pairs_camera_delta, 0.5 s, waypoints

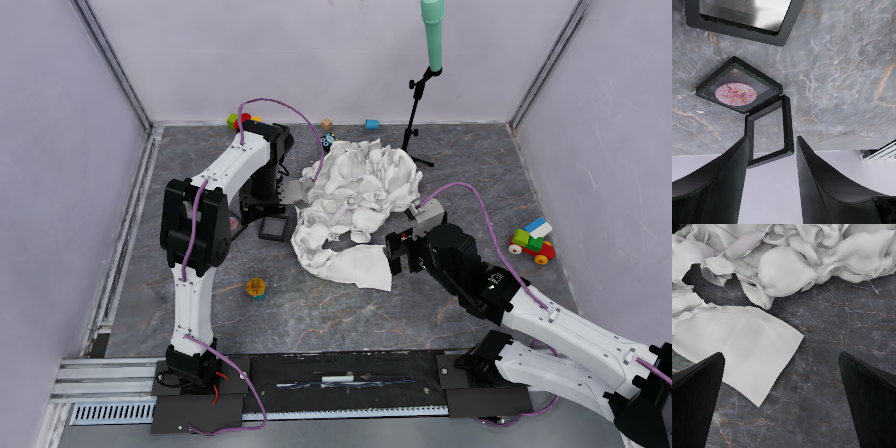R 146 39 837, -41 -47 78, 89 -38 23, 86. L -220 -21 940, -20 59 78, 20 80 -56, 35. Camera 902, 2 -51 -86

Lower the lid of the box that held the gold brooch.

R: position x=+0 y=+0 z=+0 rotation rx=-0.1 ry=-0.3 rz=-0.2 grip=+1 | L: position x=-95 y=+25 z=-15 rotation rx=-0.1 ry=-28.7 rz=-29.1 grip=-1
